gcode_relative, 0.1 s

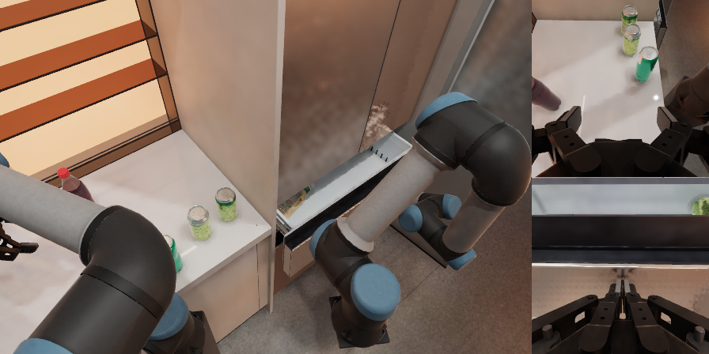R 448 -474 211, 65 41 -64, 53 -85 -1, 1. L 168 527 609, 33 -53 -79, -85 -53 0, 85. Camera -296 42 1312, 63 -7 -78, -11 -99 0

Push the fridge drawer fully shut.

T1 G91 G1 X16.3 Y9.9 Z-0.6 A0.0 B0.0 C0.0 S0.0
